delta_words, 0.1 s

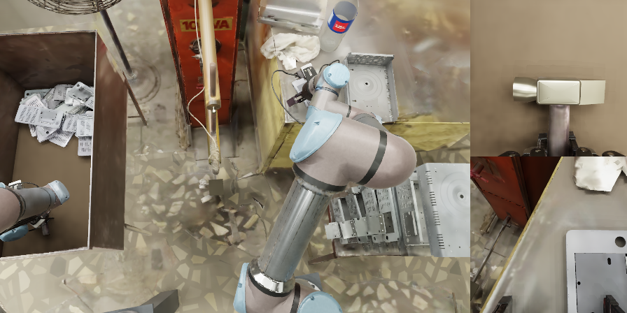R 319 1140 596, -12 96 23, 88 -1 48, 88. L -681 1319 154, 5 99 -12, 93 0 36, 22. Camera 1147, 5 95 29, 100 -5 0

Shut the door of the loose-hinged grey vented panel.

R left 1 down 2 near 1 tipaway 0 close 1 L left 1 up 6 away 1 tipaway 0 close 22
